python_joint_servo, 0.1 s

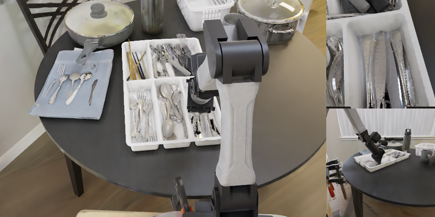R joints 8 118 53 14 3 7, 415 55 25, 62 3 -78, 0 -100 -4, 15. Camera -354 125 819, 70 3 -71, 5 -100 0
arm.servo_j([0.140, 2.067, 0.922, 0.243, 0.058, 0.128])
arm.gripper.move(0.015)

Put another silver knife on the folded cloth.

arm.servo_j([0.140, 2.066, 0.916, 0.248, 0.057, 0.127])
arm.gripper.move(0.014)
